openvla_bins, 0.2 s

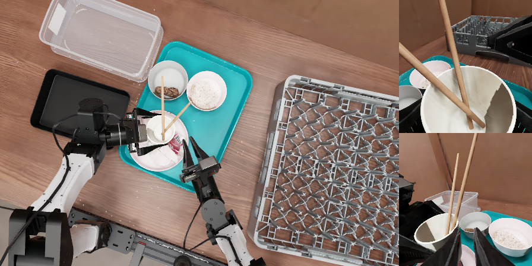R -28 24 854, -35 -94 2, 91 -34 22, 18. L -103 -7 894, 96 -10 26, 12 99 -6, 75. Camera 1034, 0 -6 -100

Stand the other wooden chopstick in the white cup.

153 150 102 125 131 144 52 147 137 130 121 126 125 190
